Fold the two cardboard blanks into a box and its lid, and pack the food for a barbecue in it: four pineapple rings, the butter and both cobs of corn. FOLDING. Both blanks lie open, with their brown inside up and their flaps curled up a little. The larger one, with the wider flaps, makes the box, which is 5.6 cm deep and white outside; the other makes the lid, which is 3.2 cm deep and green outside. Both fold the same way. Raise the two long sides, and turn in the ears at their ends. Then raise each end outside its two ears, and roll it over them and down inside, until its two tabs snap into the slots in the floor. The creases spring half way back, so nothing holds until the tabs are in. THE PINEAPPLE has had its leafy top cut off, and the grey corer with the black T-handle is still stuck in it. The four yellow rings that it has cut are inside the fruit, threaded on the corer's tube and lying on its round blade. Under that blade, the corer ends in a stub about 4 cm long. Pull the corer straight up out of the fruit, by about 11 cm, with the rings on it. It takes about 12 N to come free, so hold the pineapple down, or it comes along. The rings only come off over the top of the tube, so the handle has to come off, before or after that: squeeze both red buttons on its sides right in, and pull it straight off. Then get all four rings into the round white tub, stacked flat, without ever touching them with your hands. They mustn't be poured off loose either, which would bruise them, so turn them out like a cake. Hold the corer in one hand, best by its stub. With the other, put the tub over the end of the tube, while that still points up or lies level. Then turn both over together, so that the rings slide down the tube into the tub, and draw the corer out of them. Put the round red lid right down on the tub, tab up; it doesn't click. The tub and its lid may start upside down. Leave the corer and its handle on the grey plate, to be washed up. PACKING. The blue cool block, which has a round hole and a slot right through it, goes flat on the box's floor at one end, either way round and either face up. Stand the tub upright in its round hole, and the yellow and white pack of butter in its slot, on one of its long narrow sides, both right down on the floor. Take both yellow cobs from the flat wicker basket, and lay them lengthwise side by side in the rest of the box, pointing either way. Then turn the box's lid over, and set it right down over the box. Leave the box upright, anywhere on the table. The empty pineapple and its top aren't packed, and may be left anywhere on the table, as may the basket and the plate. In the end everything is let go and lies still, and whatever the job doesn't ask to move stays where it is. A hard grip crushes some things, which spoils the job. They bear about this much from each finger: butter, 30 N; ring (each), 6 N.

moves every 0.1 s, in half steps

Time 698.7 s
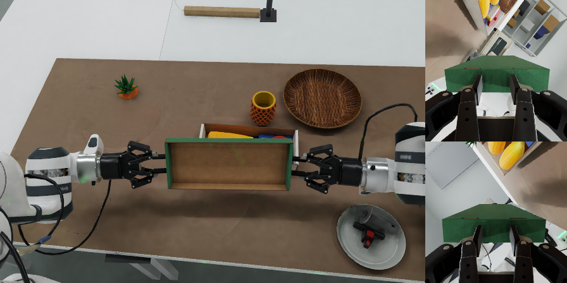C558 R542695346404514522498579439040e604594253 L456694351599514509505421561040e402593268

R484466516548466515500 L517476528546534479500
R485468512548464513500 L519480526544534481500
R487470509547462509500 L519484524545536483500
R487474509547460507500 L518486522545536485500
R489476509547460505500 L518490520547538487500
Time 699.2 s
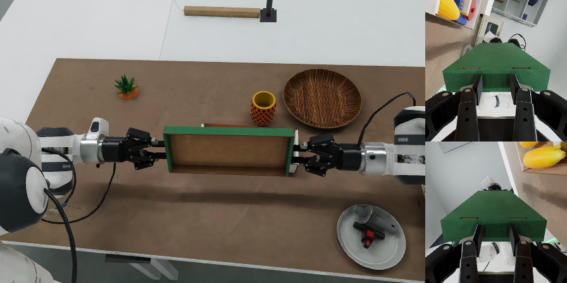C558 R542689353400502510499595469040e603598267 L456688359600501495503405531040e407598287

R491480509549460503500 L518492518547540491500
R493484509548460499500 L520494514548542493500
R493486507548460497500 L520496514548544495500
R493488507548460495500 L517498512548542495500
R491490507548460495500 L518500514546542497500
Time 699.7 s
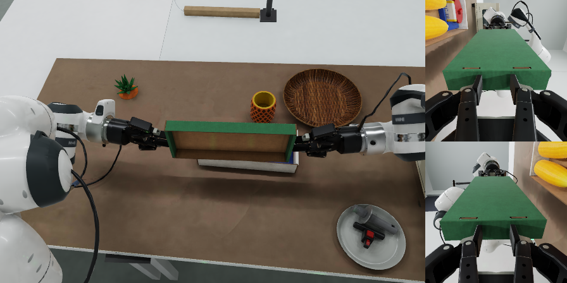C558 R544688360400503494503600500040e602602277 L458686366597502477502400499040e411604299

R491492507548460493500 L520504514546542499500
R493496507545460491500 L520506516546540501500
R493498509545460489500 L520508518547540503500
R493500509547462487500 L522510518547538503500
R493504511547464485500 L522512520547536505500
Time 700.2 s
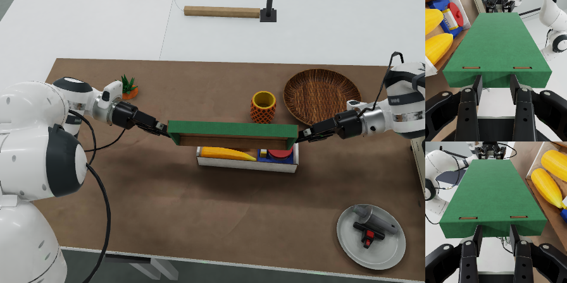C558 R546688365403514480507594532040e601606283 L459687372591514462500406467040e413609305

R493504511547466483500 L522514520547536505500
R493508515546468481500 L522520522549532507500
R494512519546470479500 L523526526549530509500e511510511
R496516522548472475500 L525532528549528511500
R498518524548474473500 L527532529549526511500
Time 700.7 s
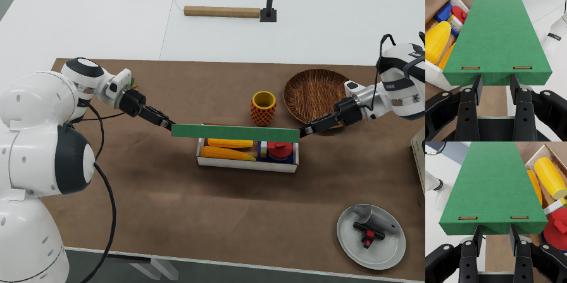C558 R548691369409531472509579560040e600608286 L461691378583531454495421438040e415611308

R500518524547476471500 L529534531549522511500
R500518524547480471500 L531536529549520509500
R504516522547482469500 L535540527549518509500
R506512519547484469500 L539542524549516509500
R508506515543486470500 L538540520545514508500
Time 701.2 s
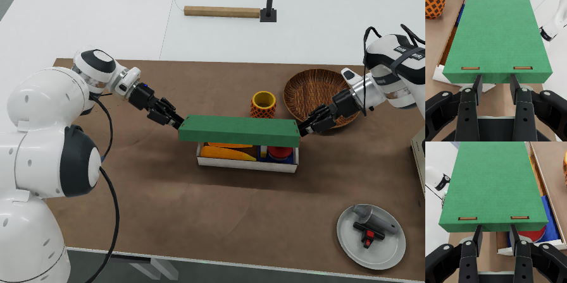C558 R552697376419553475513558581040e598607285 L464698385577548459491444418040e418611308

R505498510537488472500 L537530512539510506500
R500496504532490477500 L534522503531508505500
R495492492521494486500 L527510491518506502500
R493494487517496488500 L527504485514504503500
R492494485515496490500 L526500483512504501500
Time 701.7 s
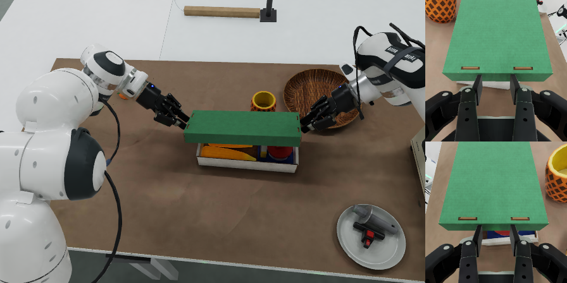C558 R555700381428568484515538591040e597605282 L467705392573559467488463408040e420611307

R494496484515496488500 L526498483514504503500
R494494482515496488500 L526498481514504501500
R494492482515496488500 L526498481512504501500
R494492482515496488500 L526498481512504501500
R492490479509496493500 L524494479508502501500
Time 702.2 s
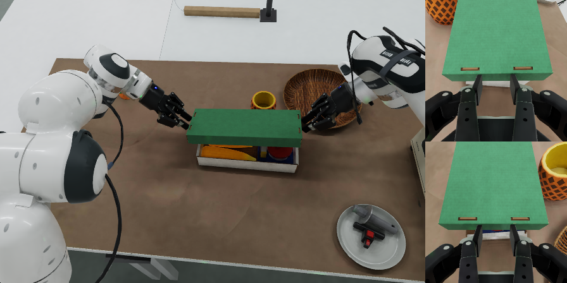C558 R556701383433573489515528595040e597604280 L468708393572563472486473405040e421610306

R490488477506498495500 L522490476
R487486473 L519484474
R487486473 L517482474
R485486473 L517482474
R485486473 L517484474
R485486473 L517484472
R485486473 L517484472
R485484473 L517484474
R484494465502498498500 L516492464
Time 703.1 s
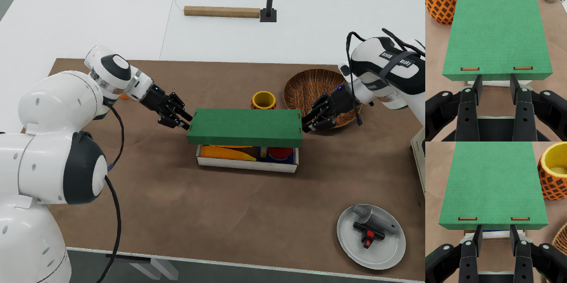C558 R557702383434574490515526595040e597603279 L469709394572564473486476404040e422610305

R484504457506498497500 L516502456502500500500
R484516457 L516512456
R484520461 L516516460
R486518465498498504500 L518510464494498501500
R489514469495500507500 L521502468490498501500
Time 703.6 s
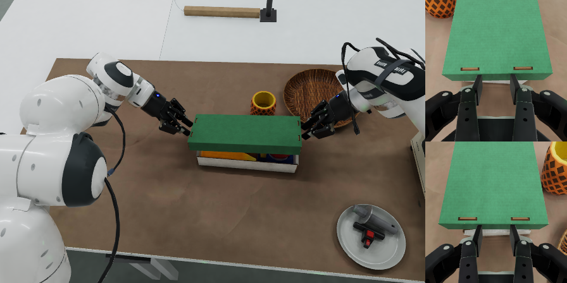C558 R557707380435576491515524596040e596603278 L469713391571566474486477404040e422609305

R489504475495500507500 L521494474492498501500
R491498475497500506500 L525490471492498501500
R495492474497500506500 L527490469492498501500
R495488472499500508500 L527490465492498501500
R497484468499500508500 L528488463494498501500
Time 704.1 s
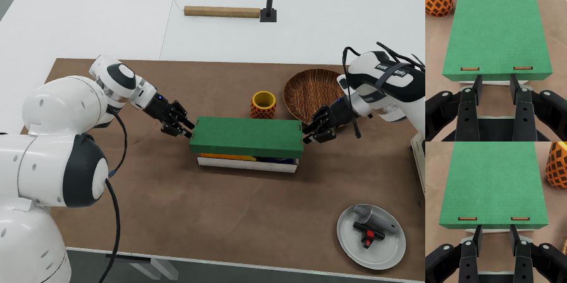C558 R558710378435575490515526595040e597603279 L470715389570566473486476404040e423609304

R497482466499500506500 L528484459494498501500
R496478464499500506500 L530482457494498499500
R494476464499500506500 L526478459494498499500
R491474467499500506500 L524478461492498499500
R489474471499500506500 L523478466492498499500
